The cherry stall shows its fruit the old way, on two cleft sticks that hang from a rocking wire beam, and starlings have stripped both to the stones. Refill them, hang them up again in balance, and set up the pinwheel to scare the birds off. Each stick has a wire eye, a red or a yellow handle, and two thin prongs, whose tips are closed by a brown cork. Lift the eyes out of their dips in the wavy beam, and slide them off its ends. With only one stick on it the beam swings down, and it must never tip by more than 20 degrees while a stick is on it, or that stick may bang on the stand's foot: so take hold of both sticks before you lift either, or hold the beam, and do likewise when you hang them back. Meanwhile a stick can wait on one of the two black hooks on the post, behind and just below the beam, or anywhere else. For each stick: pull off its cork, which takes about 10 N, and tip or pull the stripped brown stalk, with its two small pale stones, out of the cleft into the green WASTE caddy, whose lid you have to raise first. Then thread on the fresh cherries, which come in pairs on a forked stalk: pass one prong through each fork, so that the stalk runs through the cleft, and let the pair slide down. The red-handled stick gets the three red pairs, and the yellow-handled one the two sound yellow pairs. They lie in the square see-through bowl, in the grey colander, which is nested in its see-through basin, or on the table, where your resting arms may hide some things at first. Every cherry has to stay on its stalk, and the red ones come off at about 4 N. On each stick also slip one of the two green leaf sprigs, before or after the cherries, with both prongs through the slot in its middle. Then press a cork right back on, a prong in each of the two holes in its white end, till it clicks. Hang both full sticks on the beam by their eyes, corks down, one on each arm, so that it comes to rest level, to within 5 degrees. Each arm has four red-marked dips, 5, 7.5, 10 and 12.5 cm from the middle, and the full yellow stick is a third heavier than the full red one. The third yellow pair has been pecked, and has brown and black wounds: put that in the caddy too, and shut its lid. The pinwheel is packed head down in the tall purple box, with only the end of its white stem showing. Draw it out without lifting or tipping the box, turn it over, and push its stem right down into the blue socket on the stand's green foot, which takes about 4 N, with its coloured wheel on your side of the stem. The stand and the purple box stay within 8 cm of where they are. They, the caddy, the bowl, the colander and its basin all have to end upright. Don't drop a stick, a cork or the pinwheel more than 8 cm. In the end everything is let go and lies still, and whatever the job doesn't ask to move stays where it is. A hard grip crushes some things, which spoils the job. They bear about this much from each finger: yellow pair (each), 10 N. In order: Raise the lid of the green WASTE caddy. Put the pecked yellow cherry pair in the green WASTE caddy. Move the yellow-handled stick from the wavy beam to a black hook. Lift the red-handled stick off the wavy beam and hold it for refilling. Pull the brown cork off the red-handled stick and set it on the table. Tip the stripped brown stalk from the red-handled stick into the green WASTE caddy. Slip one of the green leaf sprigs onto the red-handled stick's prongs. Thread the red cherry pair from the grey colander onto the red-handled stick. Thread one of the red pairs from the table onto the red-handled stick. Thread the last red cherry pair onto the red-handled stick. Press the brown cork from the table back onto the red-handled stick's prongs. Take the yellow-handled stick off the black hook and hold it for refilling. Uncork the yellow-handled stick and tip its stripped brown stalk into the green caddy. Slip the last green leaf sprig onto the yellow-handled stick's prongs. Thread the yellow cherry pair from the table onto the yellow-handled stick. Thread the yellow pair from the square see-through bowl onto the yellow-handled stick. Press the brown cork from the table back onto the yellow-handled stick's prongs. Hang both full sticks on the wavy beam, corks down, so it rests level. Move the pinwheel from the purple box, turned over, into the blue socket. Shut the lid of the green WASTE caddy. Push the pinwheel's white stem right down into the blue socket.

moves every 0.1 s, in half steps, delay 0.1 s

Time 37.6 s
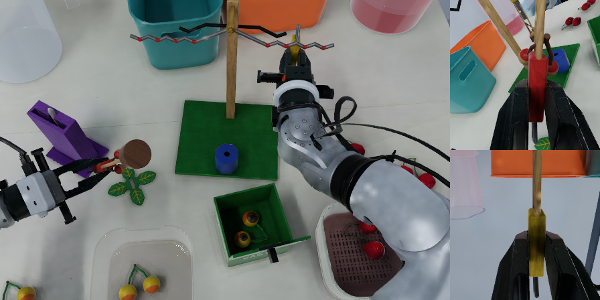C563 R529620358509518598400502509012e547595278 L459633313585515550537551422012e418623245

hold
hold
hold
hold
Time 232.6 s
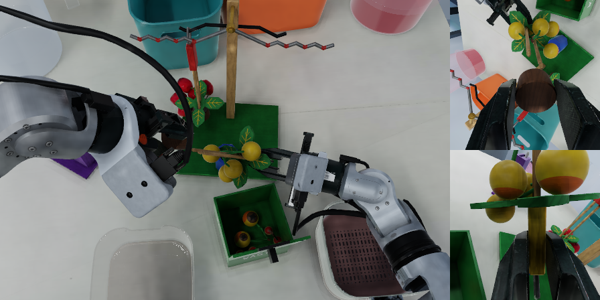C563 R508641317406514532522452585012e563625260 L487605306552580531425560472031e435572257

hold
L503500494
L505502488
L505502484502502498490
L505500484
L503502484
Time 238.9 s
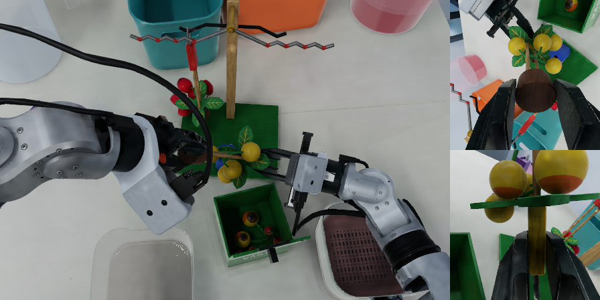C563 R508640317406513531521451585012e563625260 L492610303553579531425561473031e435572257

R504504502
R502504500
R502504502
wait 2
L498498500500500500519
L498498500500500500519
L500498500500500500514
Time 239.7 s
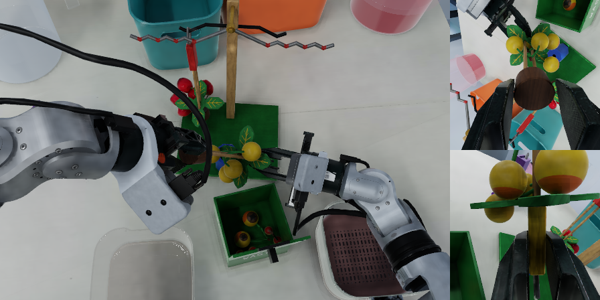C563 R509641318406514532522452585012e563625260 L491609304552579532425560472047e435572257

R496496498 L506502497
R496496498 L506502497
R496498498 L504502496
L504502498
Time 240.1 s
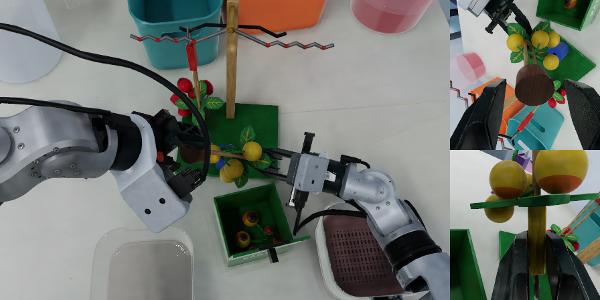C563 R509641317406514532522452585012e563625260 L491609303552579532425560473048e435572256

L479478490
L455456484
L447458487
L458478494
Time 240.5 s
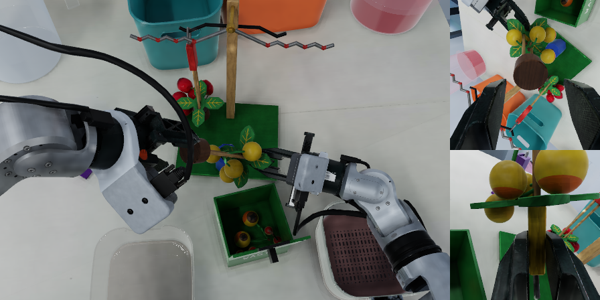C563 R509641317406514532522452585012e563625260 L485604302552579532426561472048e433572254

L470492499
L476494502
L480498500
L480498500
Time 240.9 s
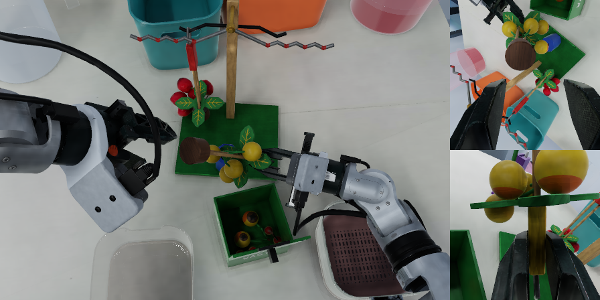C563 R509641317406514532522452585012e563625260 L481603302552579532425560473048e431573253

L480498500
L482498502
L484500501
L490500501
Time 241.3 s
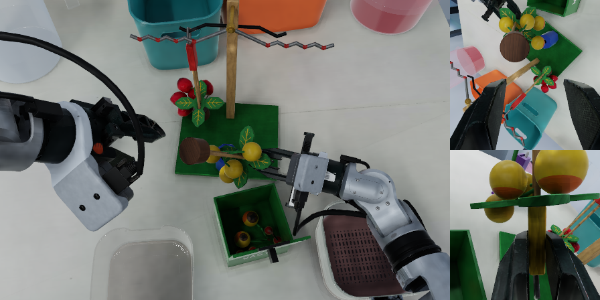C563 R509641317406514532522452585012e563625260 L478602302552579532425560473048e430573252

L494502499
hold
L498504500
L500504500
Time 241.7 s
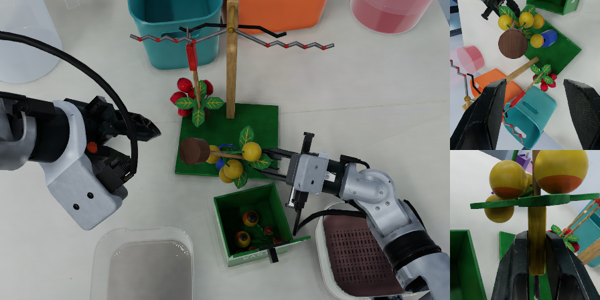C563 R509641317406514532522452585012e563625260 L477602302552579532425561473048e429573252

hold
hold
hold
hold
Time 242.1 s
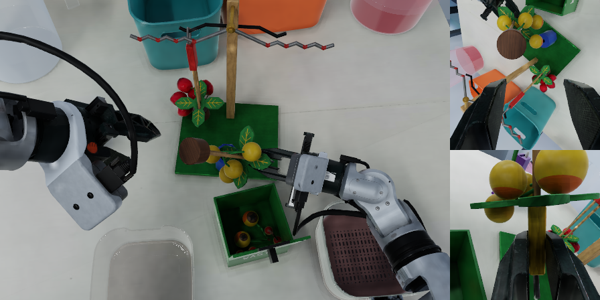C563 R509641317406514532522452585012e563625261 L477602302552579532425560472048e429574252

hold
R525488510503498494490 L501508512512502505500
R551476519507498491490 L500514524521502510500
R568468526507500489490 L499520528527502516500
R568466524514504479490 L501526536532502519500
R560470520519502470490 L502528542540502524500
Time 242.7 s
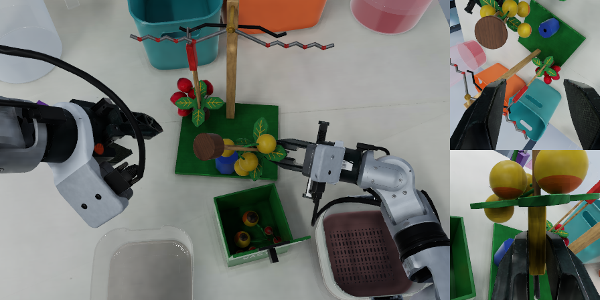C563 R517636321407520531516446583012e563622262 L477605306548577541421559481048e429574253

R553474515524502462490 L502530546544502526500
R545480514524502460490 L502530548546502526500
R545482512524502458490 L501528550546502524500
R543482512524502458490 L501528550546502524500
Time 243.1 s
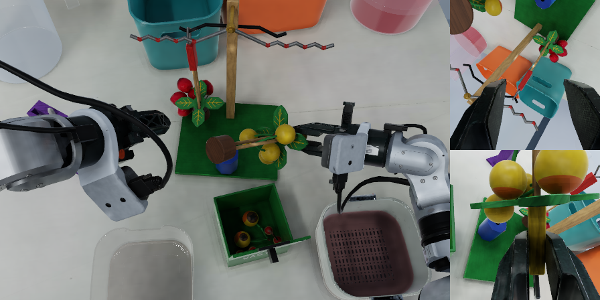C563 R525632323413536535501432573012e565616263 L478611314539571559414550496048e430574254

R545482514524502458490 L499528550546500526500
R545482516524502460490 L499526550546502526500
R547484518524502460490 L499522550548502524500e507522531
R549486518524502458490 L499520550548502524500e507528535
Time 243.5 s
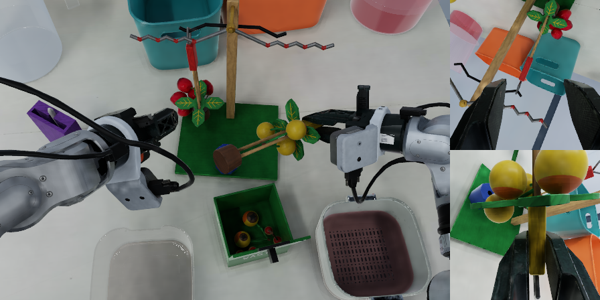C563 R532628327423549541483423561012e565611265 L477618323529560574407536507048e432576258

R549486518522502458490 L505512551550504525500
R547488518522504458490 L512504549552506525500
R545490516522504458490 L506508549552504525500
R541492516522504458490 L504510549550504523500
